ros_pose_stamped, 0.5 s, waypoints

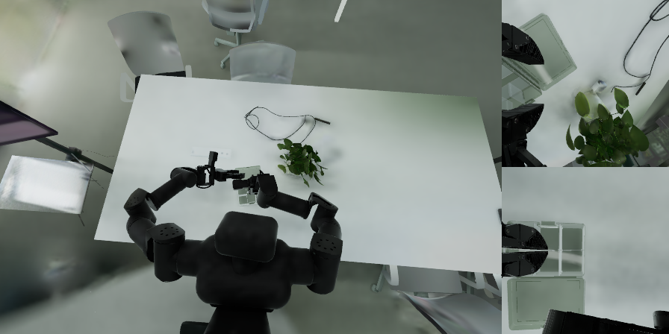R 323 5 115, -3 19 -98, 98 20 1, 2. L 413 72 137, 25 -81 -53, -40 -59 70, 60. Camera 67 -8 1360, 31 2 -95, 7 -100 0
right_pose: {position: {x: 0.3227, y: 0.0054, z: 0.1154}, orientation: {x: -0.628, y: -0.772, z: -0.063, w: 0.071}}
right_gripper: {position: 0.0018}
left_pose: {position: {x: 0.4129, y: 0.0723, z: 0.1374}, orientation: {x: 0.867, y: -0.128, z: 0.210, w: 0.434}}
left_gripper: {position: 0.0600}

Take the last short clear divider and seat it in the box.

right_pose: {position: {x: 0.3205, y: 0.0064, z: 0.1116}, orientation: {x: -0.632, y: -0.769, z: -0.059, w: 0.071}}
right_gripper: {position: 0.0000}
left_pose: {position: {x: 0.4334, y: 0.0958, z: 0.1113}, orientation: {x: 0.895, y: 0.124, z: 0.153, w: 0.400}}
left_gripper: {position: 0.0754}
